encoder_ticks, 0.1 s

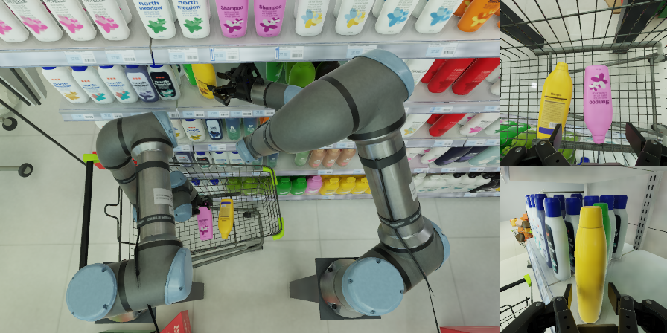R joints -58 -137 -109 44 115 -10, 630 66 99, 49 80 -35, 85 -52 -1, 54. L joints -79 -187 -102 7 82 -174, 361 203 -534, -18 -17 -97, -11 98 -15, 87. Camera -4 -48 948, 37 1 -93, -2 -100 -1
1389,490,803,2549,3353,1938,54,1148,-80,886,2132,2983,67,87

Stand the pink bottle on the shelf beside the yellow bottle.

1376,502,764,2572,3365,1931,54,1135,-119,908,2166,2995,80,88
